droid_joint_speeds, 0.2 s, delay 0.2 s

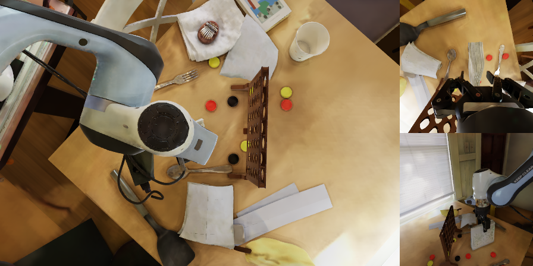R joints 12 16 -4 -122 1 136 -37, 558 83 149, -3 -1 -100, -72 69 2, 69. Camera 626 81 921, -2 4 -100, 91 42 0

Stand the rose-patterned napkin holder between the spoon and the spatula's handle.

[0.00, 0.04, 0.00, 0.00, 0.00, 0.05, -0.01, 0.21]
